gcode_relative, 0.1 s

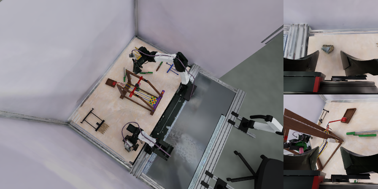R 473 -123 173, 36 87 -34, 53 -49 -69, 79. L 162 445 56, 7 91 -41, 100 -6 2, 80. Camera 128 300 1298, 15 -24 -96, -84 -54 1

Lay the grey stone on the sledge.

T1 G91 G1 X0.0 Y0.0 Z0.0 A0.0 B0.0 C0.0 S79.7
T2 G91 G1 X-0.5 Y0.4 Z-0.1 A0.0 B0.2 C0.0 S80.4
